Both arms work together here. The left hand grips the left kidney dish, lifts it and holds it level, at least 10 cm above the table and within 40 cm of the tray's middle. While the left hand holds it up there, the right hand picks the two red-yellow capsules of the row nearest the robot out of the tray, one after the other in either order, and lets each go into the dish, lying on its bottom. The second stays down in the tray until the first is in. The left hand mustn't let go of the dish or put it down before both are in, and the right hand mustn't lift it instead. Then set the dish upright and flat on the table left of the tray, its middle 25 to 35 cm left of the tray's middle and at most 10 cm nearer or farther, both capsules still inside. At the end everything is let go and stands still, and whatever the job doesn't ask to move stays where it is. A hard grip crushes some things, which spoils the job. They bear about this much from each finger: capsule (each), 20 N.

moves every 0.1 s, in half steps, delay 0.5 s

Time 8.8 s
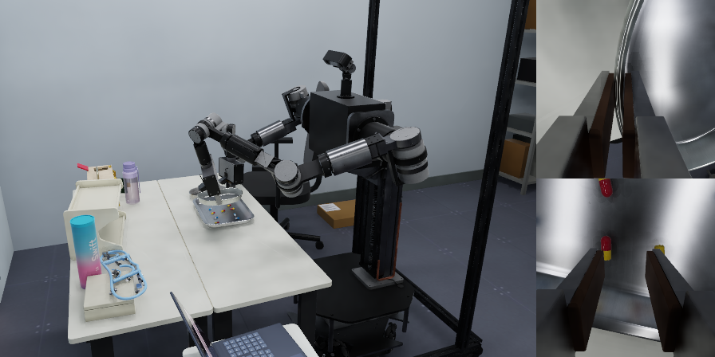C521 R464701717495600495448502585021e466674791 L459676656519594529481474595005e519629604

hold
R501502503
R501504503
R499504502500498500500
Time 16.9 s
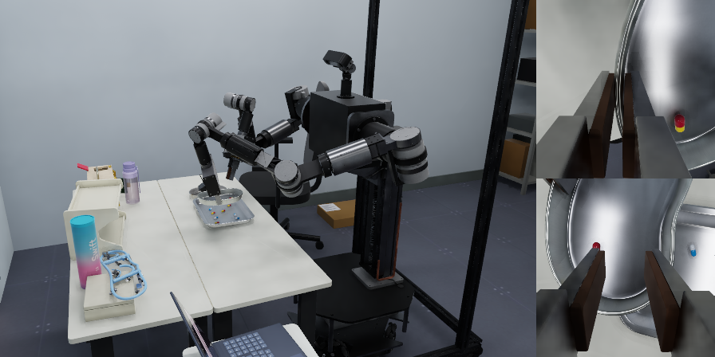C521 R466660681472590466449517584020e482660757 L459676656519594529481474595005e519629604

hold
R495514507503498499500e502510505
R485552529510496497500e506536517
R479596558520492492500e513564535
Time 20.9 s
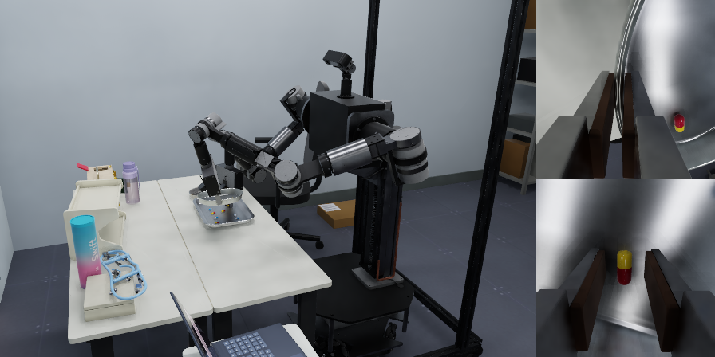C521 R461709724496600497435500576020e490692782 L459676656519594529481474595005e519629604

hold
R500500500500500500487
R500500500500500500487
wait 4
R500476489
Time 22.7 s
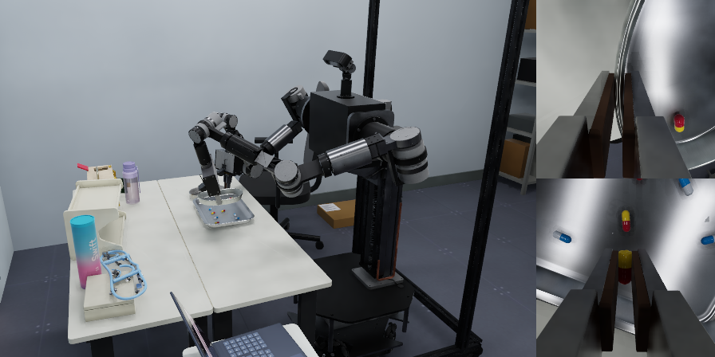C521 R460687712490598484435506576006e486681771 L459676656519594529481474595005e519629604

R513456430482502508500
R509476463490500505500
R505496493
hold
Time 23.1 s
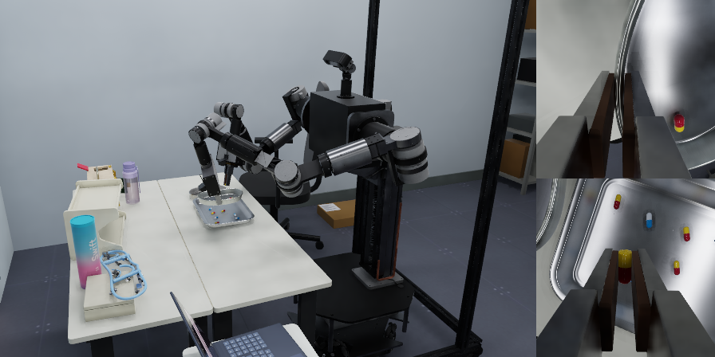C521 R462672695483594470436513576006e487673762 L459676656519594529481474595005e519629604

hold
R501506492
R504512484
R506514483
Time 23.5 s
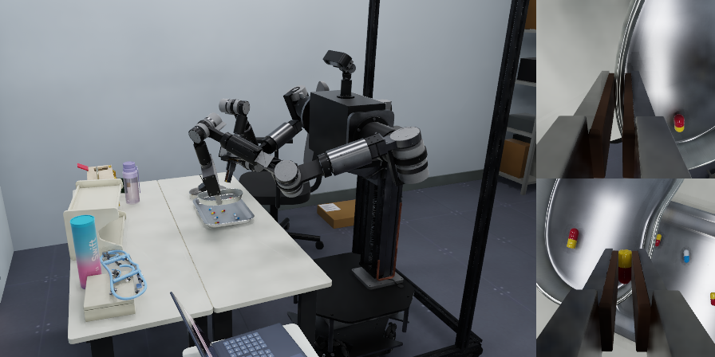C521 R465665684478589461436517575006e490669757 L459676656519594529481474595005e519629604

R506516483
R506516483e491502507
R506518485e488500508
R502518488
R505520487
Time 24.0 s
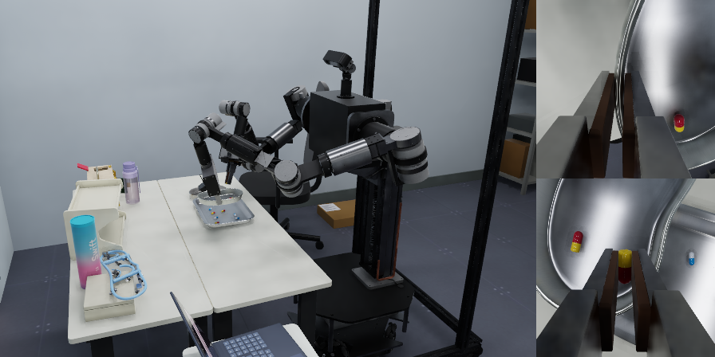C521 R465667681478589461436517575006e490670757 L459676656519594529481474595005e519629604

R505516491
R505514493
R501508496502500501514e492498505
R500502500502500501514e487496506
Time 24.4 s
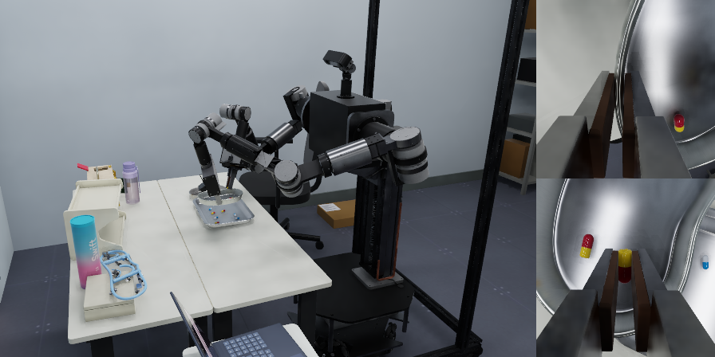C521 R466670678478589460436517575006e490671758 L459676656519594529481474595005e519629604

hold
hold
hold
hold
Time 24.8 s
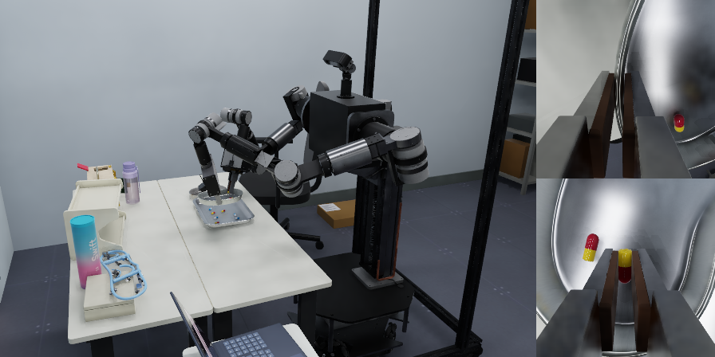C521 R467674676478589461436517575011e491672758 L459676656519594529481474595005e519629604

R500478504
R501456509
R492448529
R483446551
R482452555
R483460551
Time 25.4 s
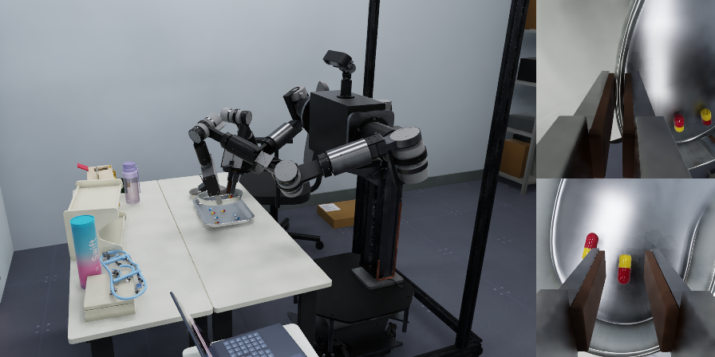C521 R467673676478590461436516575020e489671758 L459676656519594529481474595005e519629604

R488480527
R496496505
hold
hold
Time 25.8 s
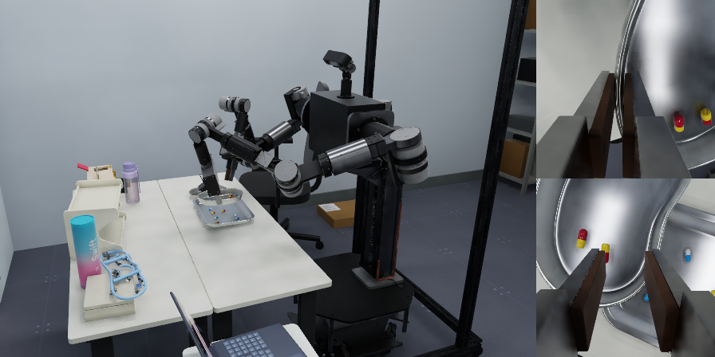C521 R465662684478590462436516575020e485666758 L459676656519594529481474595005e519629604

L501516479e505516481
L511556425502500501496e522556435
L532600373e545596389
L555622352e566610373
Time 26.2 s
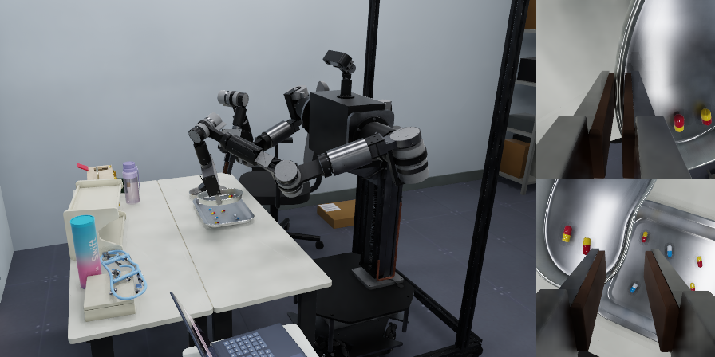C521 R463658689478590461436517575020e482664760 L459676656519594529481474595005e520630603

L564612366e574596386
L549574414e554562428
L521528467e522524474
L504506495
hold
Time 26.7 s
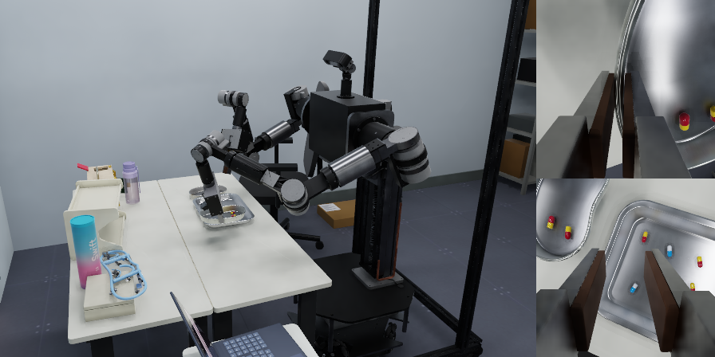C521 R463658689478590461436517575020e482664760 L464691636518594530481473595005e525642589

hold
hold
L501506498497500501496
L501512498
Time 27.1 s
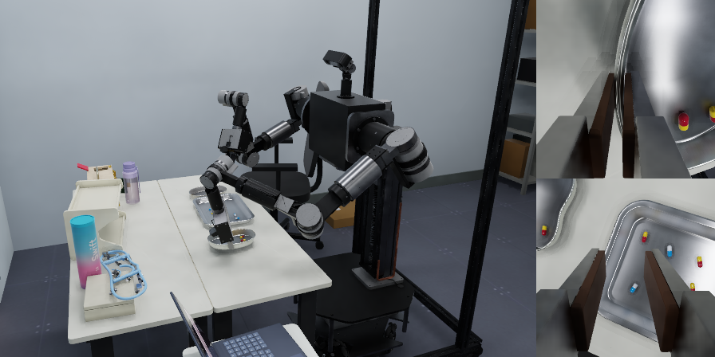C521 R463658689478590461436516575020e482664760 L471704621518594530481473594005e535654575

L500514500
L500512500
L500508500
L500506500
L500504500500500500516
L500502500500500500516
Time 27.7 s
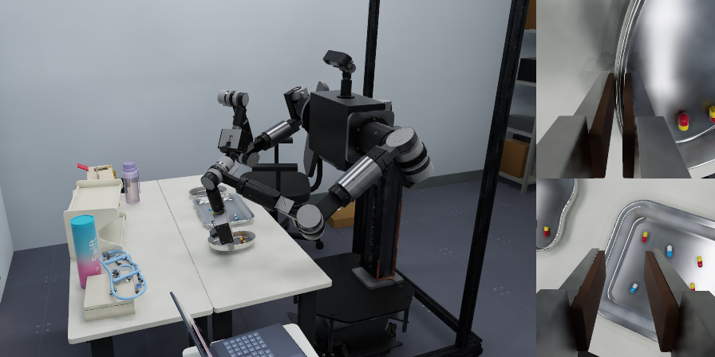C521 R463658689478590461436516575020e482664760 L471705621518594529481474595005e535655575

L500500500500500500505
hold
hold
hold
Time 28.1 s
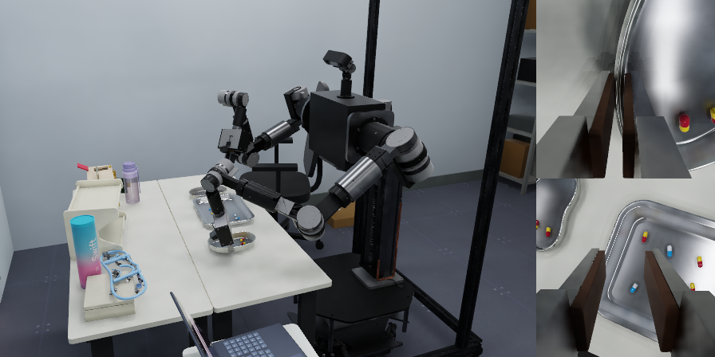C521 R463658689478590461436516575020e482664760 L471707621518594529481474595009e536655575

L498484495500500500540
L493466489500500500540
L489448483500500500531
L486434480500500500515
L487440484e486472510
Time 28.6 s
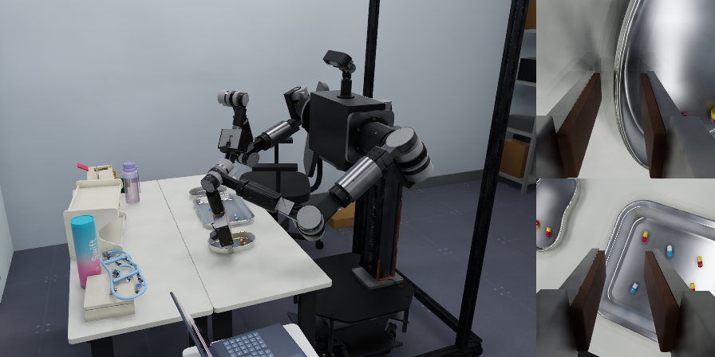C521 R463658689478590461436516575020e482664760 L471707621518594529481474595019e535655575

L490450488e487480512
L493474495
L498494499
hold
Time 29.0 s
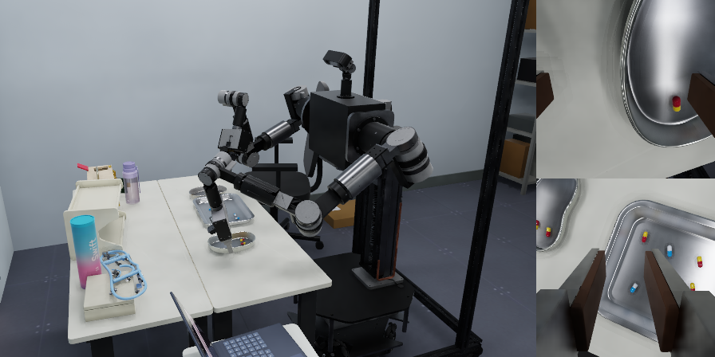C521 R463658689478590461436516575020e482664760 L470698618518594529481474595072e534650575

hold
hold
hold
hold
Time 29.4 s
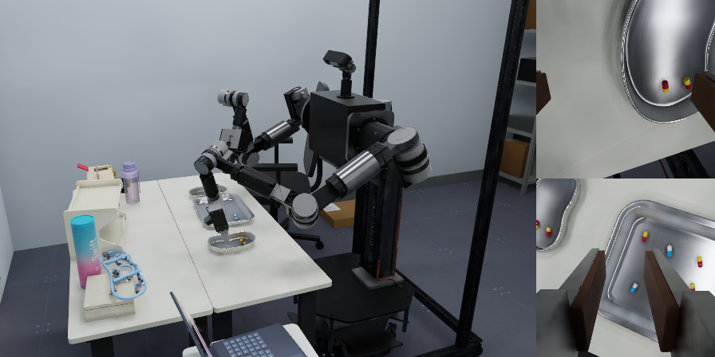C521 R463658689478590461436516575020e482664760 L468690616518594529481474595073e532646576

hold
hold
hold
hold
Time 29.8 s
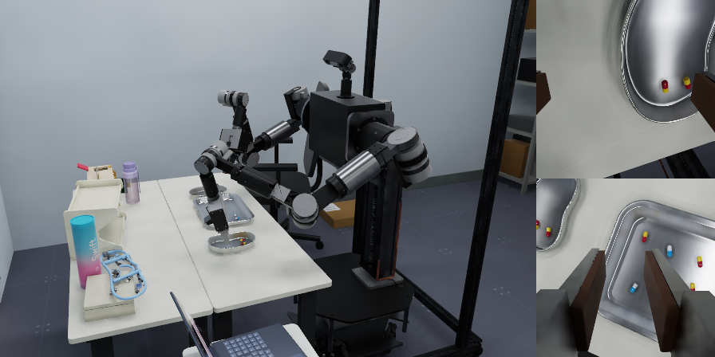C521 R463658689478590461436516575020e482664760 L468690616518594529481474595073e532646576

hold
hold
hold
hold
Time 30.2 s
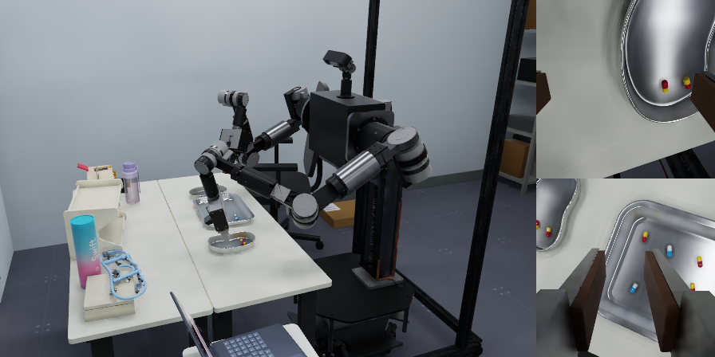C521 R463658689478590461436516575020e482664760 L468690616518594529481474595073e532646576

done
